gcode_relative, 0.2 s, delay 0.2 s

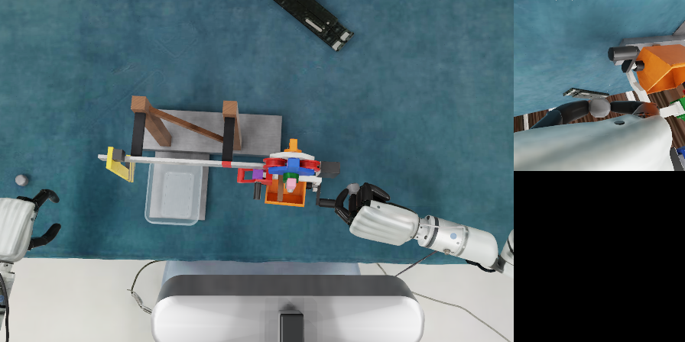R 362 -171 185, 69 30 -66, -15 95 27, 23, tips 2 104 109, -9 123 136, -14 82 80, -29 82 69, -48 84 66. L 318 389 188, 28 -53 -80, 94 -2 35, 40, tips -4 93 116, 13 126 139, 14 82 75, 29 81 63, 47 85 58. Camera 218 13 1135, 19 0 -98, 0 -100 0

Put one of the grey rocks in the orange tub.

T1 G91 G1 X-5.9 Y44.6 Z4.6 A-4.4 B-2.0 C11.6 S3.5
T2 G91 G1 X-0.1 Y0.3 Z-0.1 A0.0 B0.0 C0.0 S46.8
